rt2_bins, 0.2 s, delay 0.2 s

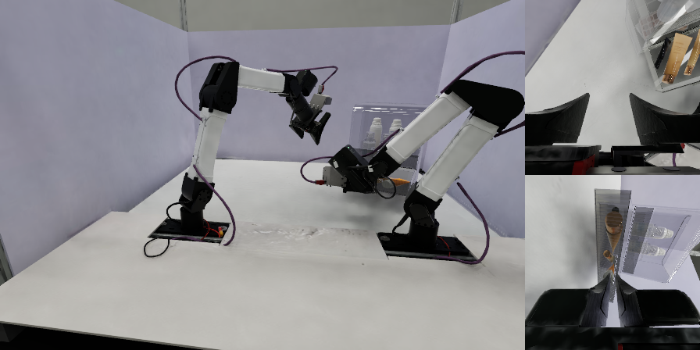R 219 -214 104, 95 -14 -27, 27 -2 96, 8. L 387 -23 205, 59 -44 -68, -70 -70 -15, 79. Camera -674 9 403, 94 13 -32, 14 -99 0

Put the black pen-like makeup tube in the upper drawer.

0 128 128 128 128 128 128 255 139 146 129 123 131 142 18
